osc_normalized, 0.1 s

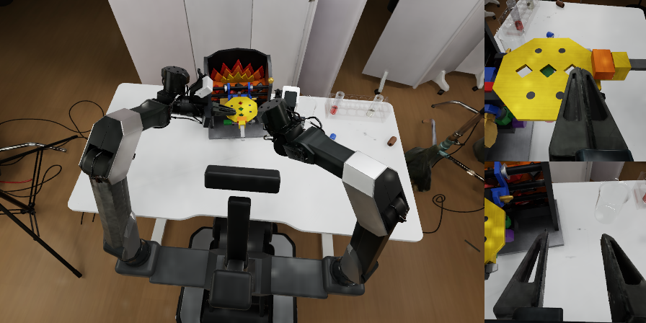R 364 -95 283, 88 -3 -47, -5 -100 -3, 43. L 366 58 271, 12 -96 -24, -99 -13 2, 0. Camera -163 -15 902, 50 3 -87, 8 -100 1

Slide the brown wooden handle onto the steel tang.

[0.056, -0.090, -0.032, 0.000, -0.002, -0.048, 0.07, -0.002, 0.001, 0.003, 0.000, 0.000, 0.000, 1.00]
